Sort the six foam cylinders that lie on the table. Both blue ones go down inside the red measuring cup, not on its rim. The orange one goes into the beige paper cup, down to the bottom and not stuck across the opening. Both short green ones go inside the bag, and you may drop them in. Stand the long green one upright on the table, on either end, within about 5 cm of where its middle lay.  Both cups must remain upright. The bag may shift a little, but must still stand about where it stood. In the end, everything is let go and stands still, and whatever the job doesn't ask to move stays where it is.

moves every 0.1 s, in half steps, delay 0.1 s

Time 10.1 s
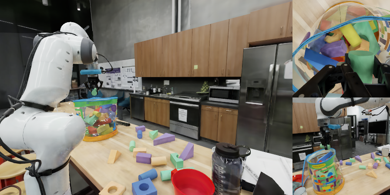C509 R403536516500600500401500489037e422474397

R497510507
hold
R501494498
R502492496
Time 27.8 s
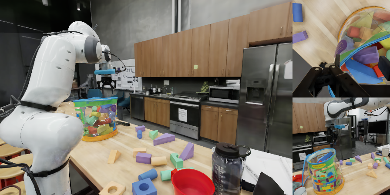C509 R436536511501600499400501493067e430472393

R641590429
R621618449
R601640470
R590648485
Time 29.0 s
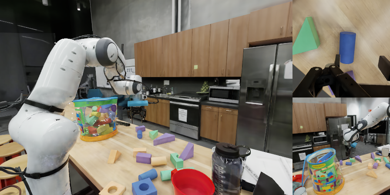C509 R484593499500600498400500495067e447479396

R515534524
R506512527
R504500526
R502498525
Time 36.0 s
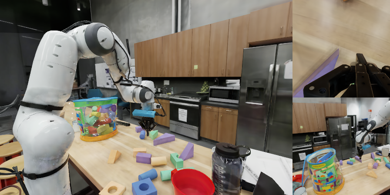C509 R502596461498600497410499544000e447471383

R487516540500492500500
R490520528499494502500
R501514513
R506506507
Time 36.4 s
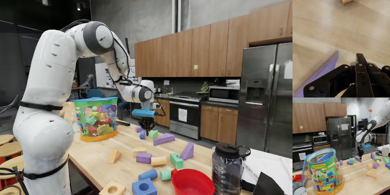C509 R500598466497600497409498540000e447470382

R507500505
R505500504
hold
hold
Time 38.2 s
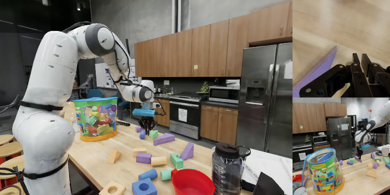C509 R499596471497600498407498537021e447472386

R443480658502450496540
R448494663502444496535
R465522629501452498526
R483542597501462498517
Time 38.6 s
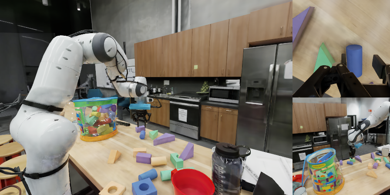C509 R488593494499600499401499512058e447477393

R501548557500476500508
R509544530500486500500
R511528516501492498500
R509512510
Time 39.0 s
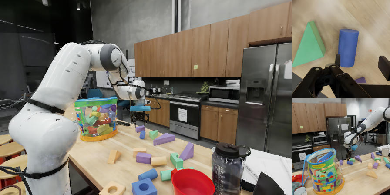C509 R487600500499600498400499502066e449483399

R507502510
R507498510
R505498509
R504500506
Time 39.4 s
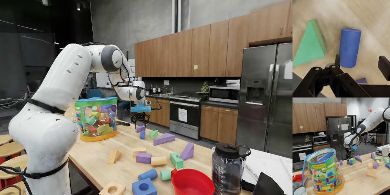C509 R488599500500600498400500501066e450483400

R502502505
R503504503
R502504501
hold
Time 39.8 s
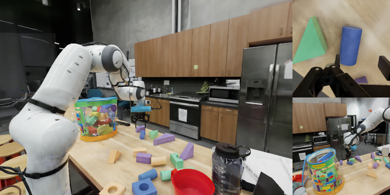C509 R488600501500600499400500500066e450484400

hold
hold
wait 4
R501528492500512500500
R502558486500520500500
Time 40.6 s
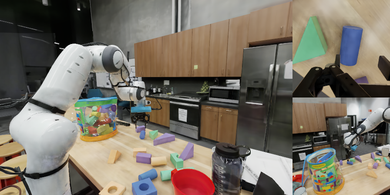C509 R488600501500600500400500501066e451484400

R502578486500518500500
R502586486498514499500
R505568489498508499500
R505548493
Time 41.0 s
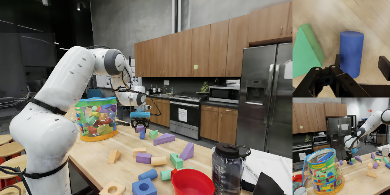C509 R488611500499600500400499509066e452487402

R504524495
R506508496
R506500496
R506498496
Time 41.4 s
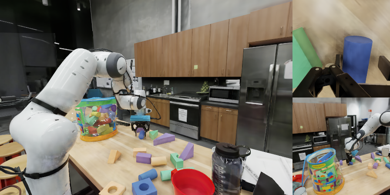C509 R488615500498600500400499509066e453489404

R506498496
R504498495
R502498496
hold
R498496499
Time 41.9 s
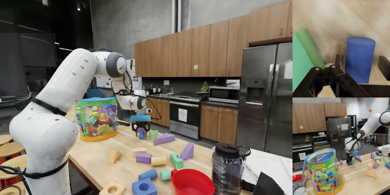C509 R488615499499600499400499510066e453489404

R498496499
R499496497
R501496498
R501496498
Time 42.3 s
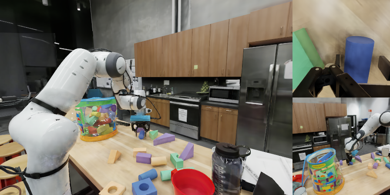C509 R488615499500600499400500510066e453489404

hold
hold
R497500497
R497502497
R497502497
R497502497
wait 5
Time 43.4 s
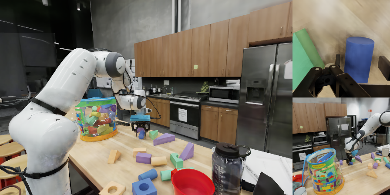C509 R488615499500600499400500510066e453489404

R500498500500500500460
R500498500500500500460
R500498500500500500460
R500498500500500500460
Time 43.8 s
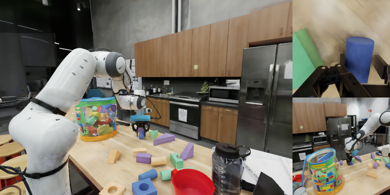C509 R488614499500600499400500510043e452489404

R498500499500500500460
R498500499500500500462
R498500499500500500463
R500500500500500500464
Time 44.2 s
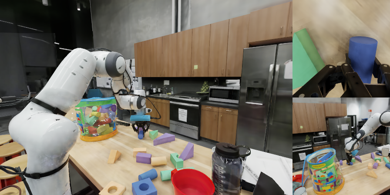C509 R488614499500600499400500510036e452488403

R500500500500500500464
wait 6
R500484489500502500490
R501468478500506500490
R501452439500518500490
R504442403499528502490
R506432354499542502490
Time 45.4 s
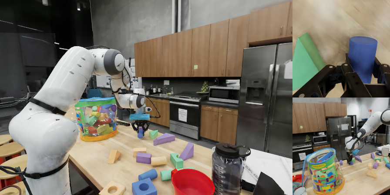C509 R488610494500600499401501516036e450483399

R506424319502550501490
R508422300502558501490
R507420291504560500490
R521426295505562498490
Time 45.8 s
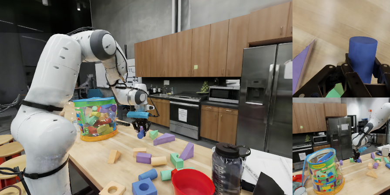C509 R491600468499600496409501541036e444471384

R534432301507562499490
R553444311507562499490
R568454322508562497490
R573458331508562497490
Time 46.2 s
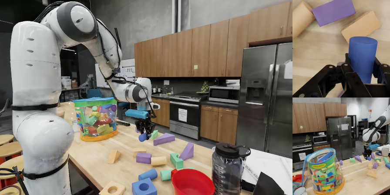C509 R499592438499600496426502567036e436462366

R570458338508560497490
R567454344506558496490
R567448348505558498490
R570456347503556497490
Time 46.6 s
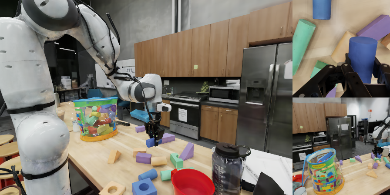C509 R510588412499600498450501587036e430459354

R573466344503556499490
R573482344501554498490
R573496344499554497490
R574506347498552499490
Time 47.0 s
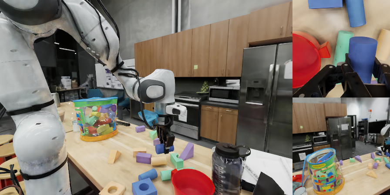C509 R519585388499600500477500597036e427459348

R577512350499552497490
R579518362499548497490
R581522372497544497490
R573522403497534497490
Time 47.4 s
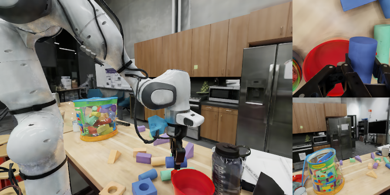C509 R526588366498600501503499600036e429459346

R568520430497526497490
R556512463497516497490
R547506484497508497490
R541498496
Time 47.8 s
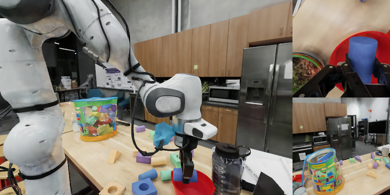C509 R530591357498600500513500599036e433459347

R538496497
R538494499
R536494498
R531496499
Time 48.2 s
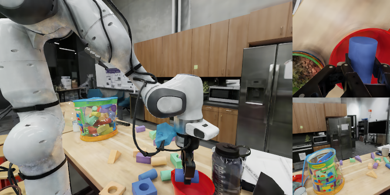C509 R532590357499600500513501599036e435459347

R522500499
R512502499
hold
hold
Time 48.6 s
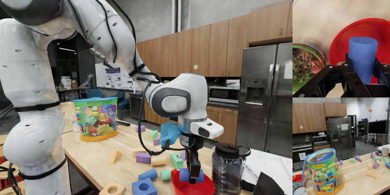C509 R535590357500600499514501599036e437460348

R496498500
R496496500
R496496500
R495496502
R497496503
R495496502
R496496500
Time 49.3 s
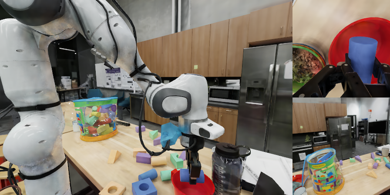C509 R535590357500600499514501599036e437460348

R496498500
R496498500
R496500500
R494500499
R494502499
R496502500
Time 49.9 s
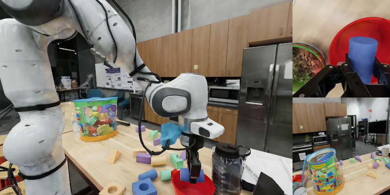C509 R535590357500600499514501599036e437460348

hold
hold
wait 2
R507524503
R515548506
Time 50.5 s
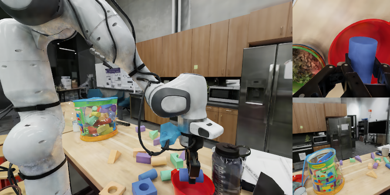C509 R534590357500600500514500599036e438460349

R515572505
R514592502
R513590501
R512580499
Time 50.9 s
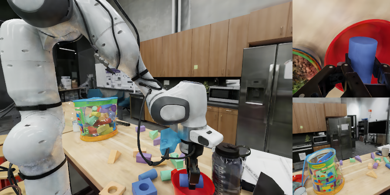C509 R535599358500600501514499599036e442461351

R513560499
R513546501
R513530501
R513520501
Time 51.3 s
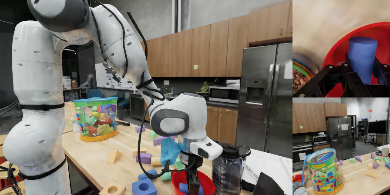C509 R535606358499600500514500599036e448463354

R513512501500500500514
R513510501500500500514
R513508501500500500514
R511506500500500500508
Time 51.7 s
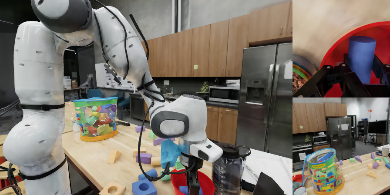C509 R535607358500600501514499599051e450464354

R509486500
R505466498
R501444498
R495424498
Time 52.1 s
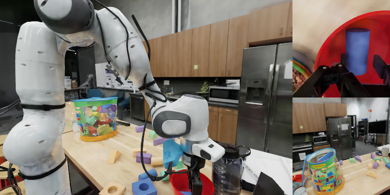C509 R538606358501600501514499599051e449463354

R477396503498494504500
R459376508498490504500
R419382539499470502500
R382396568499454502500
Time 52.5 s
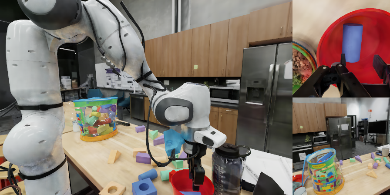C509 R537593360500600501506499600051e440461350

R350434596499438502516
R331470609500430500516
R336508604498434499513
R345536593498440499500
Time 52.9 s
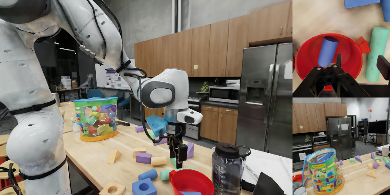C509 R519586377499600501475499597067e426458346

R371550574499452497500
R397556559499460497500
R427548537499472497500
R448538523501480498500
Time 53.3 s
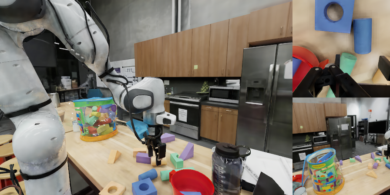C509 R503594389498600500454500589067e421458344

R470522509501488498500
R484512502501494498500
R489504500
R489500500
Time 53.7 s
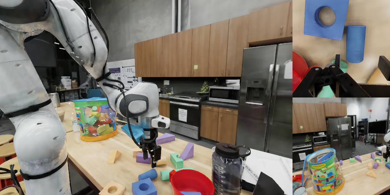C509 R500597390499600500450500587067e422458345

R489500500
R489500500
R489500500
R492498499
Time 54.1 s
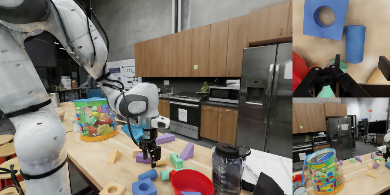C509 R500598390499600500450500587067e421458345

R495496498
R497494497
R500494496
R499496497
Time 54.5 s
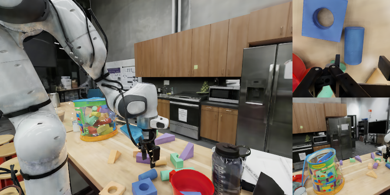C509 R499597390499600500449500586067e421458344

hold
hold
hold
hold
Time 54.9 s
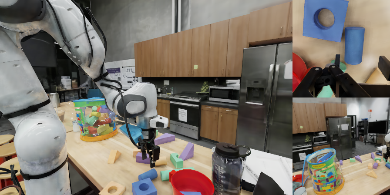C509 R499597390500600500449499586067e421458344

hold
R502524501
R502548501500498500500
R504570502
R504588500
R504586500
R506578501
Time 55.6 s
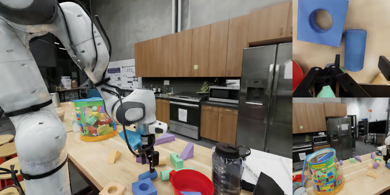C509 R498606390501600501449500586067e427459348

R508560501
R510544502
R512528503
R512516503
